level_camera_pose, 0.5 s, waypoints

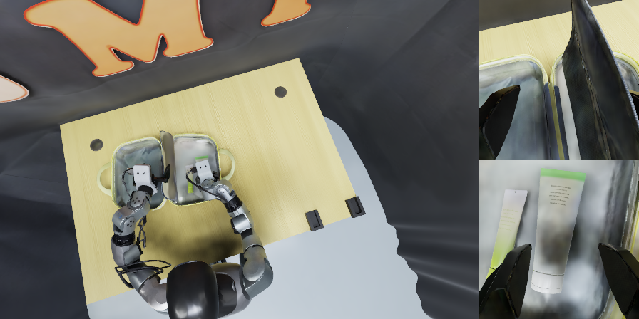R -144 977 150, -21 86 47, 96 8 28, 56. L -300 825 159, 6 55 83, 100 -1 -6, 82. Camera 1057, 0 98 22, 100 0 0
R464744288479586547596508528056 L425706290506555583600499494082

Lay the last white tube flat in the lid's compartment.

R495728288455558568584503553058 L439709291499556583599511495082
